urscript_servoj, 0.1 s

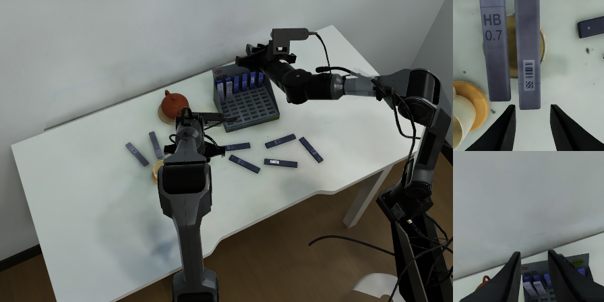R joints 51 101 -77 92 -44 -66, 471 -91 301, 95 -5 -32, -14 -96 -26, 26. L joints -14 111 -72 -2 45 3, 363 143 67, 16 -8 -98, -48 -88 0, 31. Camera -250 365 1123, 48 -25 -84, -46 -89 0
servoj([0.8960, 1.7706, -1.3430, 1.5991, -0.7646, -1.1458]) # right
rq_move(189) # right
servoj([-0.2407, 1.9359, -1.2509, -0.0315, 0.7863, 0.0446]) # left
rq_move(177) # left

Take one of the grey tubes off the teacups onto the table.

rq_move(191) # right
servoj([-0.2405, 1.9497, -1.2450, -0.0321, 0.7678, 0.0474]) # left
rq_move(175) # left
